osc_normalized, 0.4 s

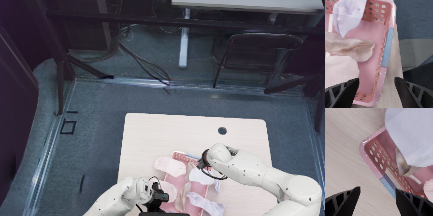R 430 -194 140, 31 9 -94, -62 77 -13, 42. L 197 -4 141, -9 -46 -88, -100 6 7, 43. Camera -8 16 1398, 48 0 -88, 4 -100 2

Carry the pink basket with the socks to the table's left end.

[0.039, 0.031, -0.022, 0.031, 0.011, 0.285, -0.06, -0.019, -0.108, -0.020, 0.034, 0.013, -0.087, -0.05]
